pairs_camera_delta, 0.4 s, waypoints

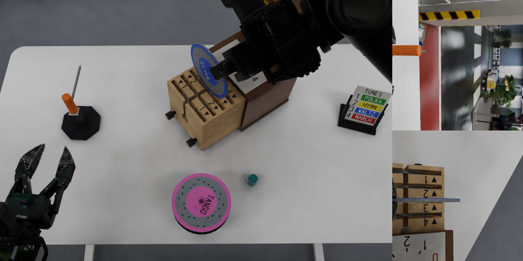R 49 -121 700, -30 -1 95, 82 -52 25, 4. L -299 38 749, 10 -82 56, 99 9 -4, 45. Camera 858, -1 -44 -90

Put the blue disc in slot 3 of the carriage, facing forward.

R: position x=-1 y=+8 z=+17 rotation rx=+0.4 ry=+0.4 rz=-0.2 grip=-4 | L: grip=-1
